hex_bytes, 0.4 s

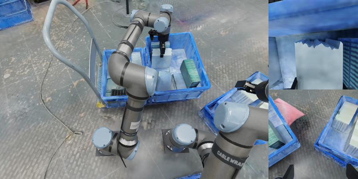R 467 534 279, 24 87 44, 88 0 -48, 88. L 190 823 752, 2 97 -24, 4 24 97, 65. Camera 1261, -1 88 48, 100 1 0

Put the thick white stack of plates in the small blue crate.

8008008008008008000007FB7E578B8057F7803B64
